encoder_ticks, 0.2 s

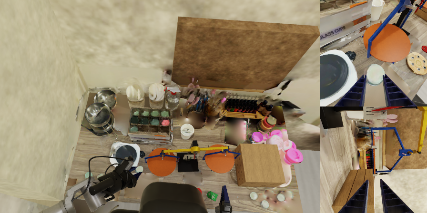R joints 12 -51 63 -94 105 79 -37, 254 -301 128, 100 2 0, 0 0 100, 24. L joints 2 61 -32 -133 29 33 68, 307 109 132, 54 -58 -61, -64 -76 14, 31. Camera 31 14 1301, 48 1 -88, 7 -100 2
2187,1466,2767,974,3244,2942,1630,24,2070,2738,1680,530,2383,2424,2825,31

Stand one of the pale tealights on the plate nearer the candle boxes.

2187,1466,2767,974,3244,2942,1630,25,2063,2656,1663,503,2294,2503,2802,20
